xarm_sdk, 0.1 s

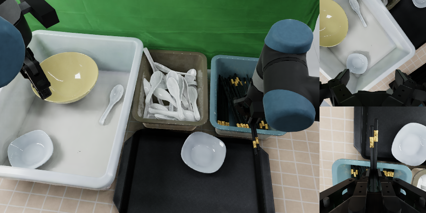R 442 -190 163, 6 -5 -100, -11 99 -6, 12. L 334 303 351, 0 -2 -100, -64 -77 1, 85. Camera 4 -2 792, 57 8 -82, 14 -99 0
right.set_servo_cartesian([441.5, -190.1, 162.8, -176.8, 3.0, -173.5])
right.set_gripper_position(118)
left.set_servo_cartesian([333.6, 302.7, 351.2, 179.2, -0.4, -39.5])
left.set_gripper_position(849)

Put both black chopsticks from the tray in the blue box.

right.set_servo_cartesian([554.1, -182.8, 141.5, -174.9, 5.4, -183.7])
right.set_gripper_position(0)
left.set_servo_cartesian([333.5, 302.7, 351.1, 179.2, -0.4, -39.5])
